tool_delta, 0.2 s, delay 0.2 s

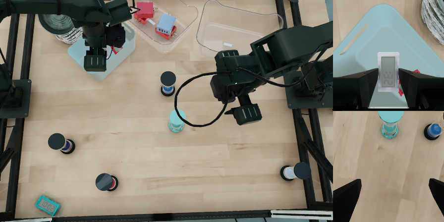R 157 737 246, -33 94 -8, -26 -1 96, 79. L -208 844 431, -10 100 0, -3 0 100, 33. Camera 909, 1 96 27, 100 -1 0

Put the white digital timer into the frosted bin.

R500500500500500500501 L499500517499500500467
